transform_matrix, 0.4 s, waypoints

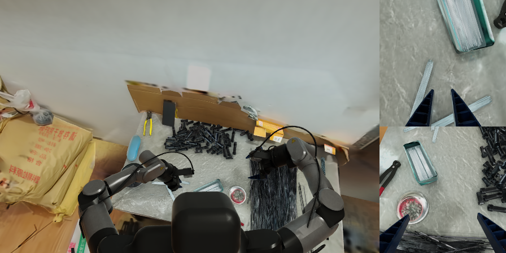R 394 -311 172, 2 59 -81, 100 -4 0, 98. L 353 31 59, -6 -44 -90, -99 -9 12, 23. Camera -12 15 1313, 49 -3 -87, -4 -100 2
right matrix: 0.030 0.999 0.020 0.394 0.809 -0.036 0.587 -0.311 0.587 -0.002 -0.810 0.172; gripper: 0.098
left matrix: 0.132 -0.989 -0.064 0.353 -0.894 -0.091 -0.439 0.031 0.428 0.115 -0.896 0.059; gripper: 0.023

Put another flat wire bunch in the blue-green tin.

right matrix: 0.030 0.999 0.020 0.394 0.809 -0.037 0.587 -0.311 0.587 -0.001 -0.810 0.172
left matrix: -0.074 -0.996 -0.039 0.378 -0.903 0.084 -0.422 0.129 0.423 0.004 -0.906 0.061; gripper: 0.024
